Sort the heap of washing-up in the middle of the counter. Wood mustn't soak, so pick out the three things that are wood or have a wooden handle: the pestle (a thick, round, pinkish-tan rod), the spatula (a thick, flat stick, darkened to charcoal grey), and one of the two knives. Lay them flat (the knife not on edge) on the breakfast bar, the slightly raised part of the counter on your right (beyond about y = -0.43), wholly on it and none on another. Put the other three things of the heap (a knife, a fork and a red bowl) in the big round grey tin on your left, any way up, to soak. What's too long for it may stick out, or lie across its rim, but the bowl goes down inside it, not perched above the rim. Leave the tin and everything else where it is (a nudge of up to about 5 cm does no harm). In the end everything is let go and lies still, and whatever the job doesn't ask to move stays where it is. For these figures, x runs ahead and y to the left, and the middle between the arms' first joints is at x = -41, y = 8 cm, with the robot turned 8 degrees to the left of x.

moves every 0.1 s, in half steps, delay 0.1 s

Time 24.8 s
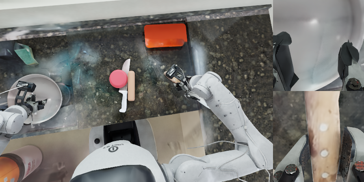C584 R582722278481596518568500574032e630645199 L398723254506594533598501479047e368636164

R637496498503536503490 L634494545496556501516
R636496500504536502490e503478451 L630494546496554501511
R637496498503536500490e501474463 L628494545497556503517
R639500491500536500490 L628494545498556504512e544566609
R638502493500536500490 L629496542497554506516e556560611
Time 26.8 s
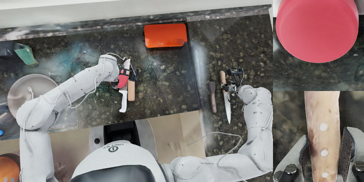C584 R664742277498594533600500508032e631645196 L497732284518598499484502401120e426655237

R497504500
R497504500
R496502498
R496502498
hold
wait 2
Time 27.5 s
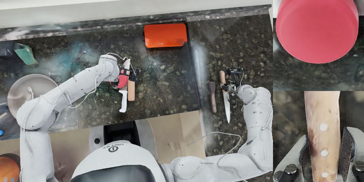C584 R664742277497594533600500508032e631645196 L497732284518598499484502401120e426655237

R501502499500500500516 L499516501499502501500
R501502499500500500516 L499532501
R501480499500500500514 L499550499
R500456503 L500558497
R501422507 L500558494
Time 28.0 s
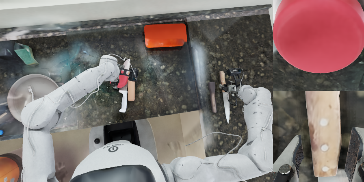C584 R663740276497595531600500509046e631645195 L497739285517599499484502401120e428658236

R501400507 L499554496
R504392510506502500500 L500542497e517506501
R504396510 L500532497e515498502
R502436509 L497516500499500501460
R501474507 L496506501499500501460
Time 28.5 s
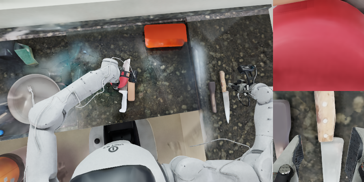C584 R664719276497595532600500508047e632642188 L497749285517598498483501401119e431661236

R501496501 L497502500500500500460
R501496501 L497500500500500500460
R501496501 L499500499500500500460
R501496501
hold
L497484500
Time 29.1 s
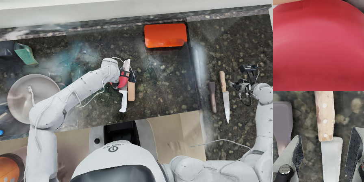C584 R664717277497595532600500508047e632642187 L497749285517598498483501401118e431661236

L496468498
L497442503
L497424503
L495414507
L495414507
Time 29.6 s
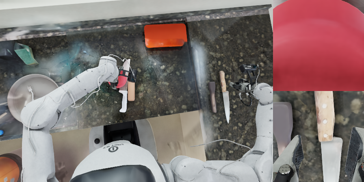C584 R664717277497594533600500508047e632642187 L495738284516599497484500401118e427656237

L500446506
L504478504
L503496500
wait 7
R480502499 L482500495500496500490
R462502500 L462500489500492500490
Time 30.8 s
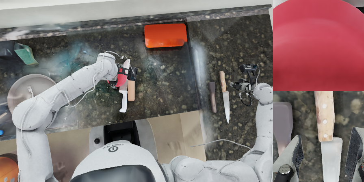C584 R663717277497594533600500508047e632642187 L495730285517598498484501401118e423651237

R429504497498500504500 L433502483500486500490
R411504495498500507500 L416502477499484501490
R387506493498500507500 L392504472500480503490
R374506494500500506500 L381504466501478501490
R363506493498498507500 L370506462501476501490
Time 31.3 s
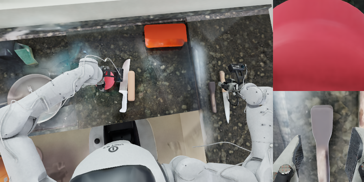C584 R643717277495594533600504505047e632640181 L475729280517599501499501400118e405650230

R364506492498500507500 L370506462499476501490
R364506492498500507505e500486503 L370506462499474501490
R363506493498500507505e501488513 L370504462500474500490
R364506492498498507505 L370504462501476501490
R362506494498498507500 L368504464500474503490e439498407
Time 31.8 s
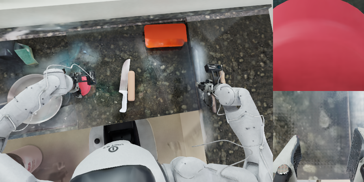C584 R610718276490594533600510502051e631639181 L442730271515599505521502402118e383647211

R364506495498498507500 L370506462499474501490e449500406
R360506493500498508500 L368506464500474500490
R360506493500498508500 L370506465500474500490
R360506493500498508500 L370506465500474503490
R362504494500498508500 L384526468500476503490
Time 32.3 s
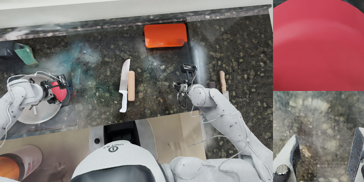C584 R577719275485593533599516500053e631643193 L409730263513599508542502409118e371645190

R362504492498498507500 L398546472499480501490
R360504493498498507500 L430566477497486500490
R359506492500498508500 L453576484499490501490
R362512492500498508505 L481576488
R369516493500498503505 L492574491
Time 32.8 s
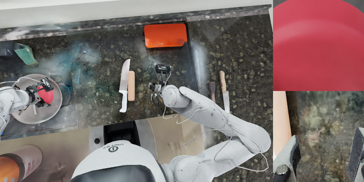C584 R542721273478592533597524498053e624648216 L391743259511599511554503416118e369645182

R392528504503500497500e413448627 L497556494
R405544503503500497500e414486604 L497540494e505524506
R442552496 L497522497e503518500
R470552495 L500510497
R490532495
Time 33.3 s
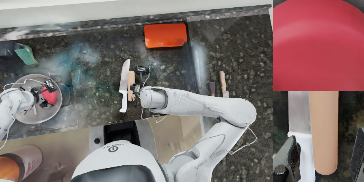C584 R520729274476591534597526498057e609643239 L390753258511599510554502416118e371650185

R496514496e491494508
R499504499e494490505
hold
hold
hold
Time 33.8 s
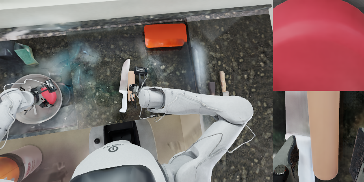C584 R520731273477591533597526497057e606643240 L390753258511599510554502416118e371650185

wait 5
R494512500 L500500500500500500514
R490524501
R489536500 L500484500
R489544500e468496524 L500468500
R489546497e465492527 L503442503
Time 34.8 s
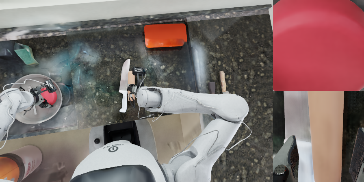C584 R517736274476591534596526497057e604645243 L390751257511599509554502416120e370649184

R494540500 L503426503
R494530503 L501408504
R496524498 L501396504
R499514499500500500460e483488511 L501402507
R499506499500500500460e483478511 L501414507
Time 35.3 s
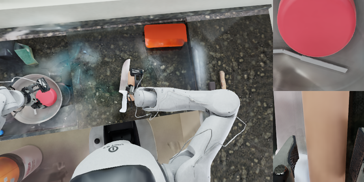C584 R515744273476591533596526497051e598645246 L390732257511599509554502416120e369643179

R506482503501498499460 L503452503
R510464505501500499460 L503482503
R514440503500500500460
R514424503500500500460
R515414508e526436476
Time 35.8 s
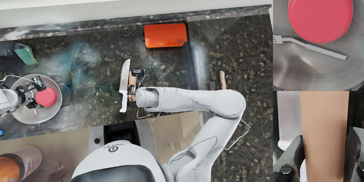C584 R518737273477592532597525498043e599638246 L390723258511599510554503416120e368640177

R514414506e524432473
R510446507
R504478507
hold
hold
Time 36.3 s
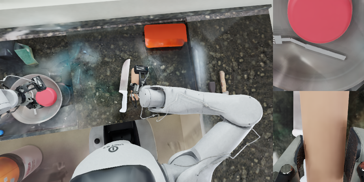C584 R520725274477591533597525498043e604629241 L390723258511599510554502416120e368640177

hold
R520498495
R537498493500500497490
R564498490499500493490
R581496488498500491490e539466453
R605496484498500489490e551464434
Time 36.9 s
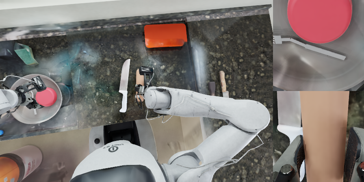C584 R529725272479593532597522499043e609627235 L390723258511599510554502416120e368640177

R621492486498500486490
R627492484498502486490
R624490484499502487490
R618492483499502490490
R611490485499500493490
